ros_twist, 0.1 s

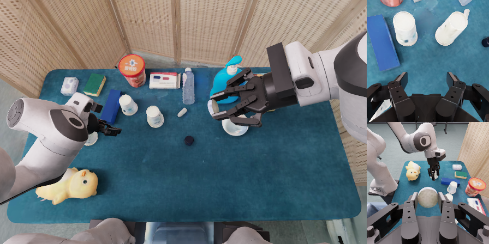R 360 -81 436, -6 82 -57, 100 8 0, 37. L 396 285 138, 25 -31 -92, -43 -88 18, 72. Camera 153 -11 849, 37 2 -93, 6 -100 0

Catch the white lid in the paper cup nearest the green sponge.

right_twist: {linear: {x: 0.000, y: 0.000, z: 0.000}, angular: {x: 0.00, y: 0.00, z: 0.00}}
right_gripper: {position: 0.027}
left_twist: {linear: {x: -0.001, y: 0.123, z: 0.010}, angular: {x: 0.19, y: 0.22, z: 0.32}}
left_gripper: {position: 0.072}
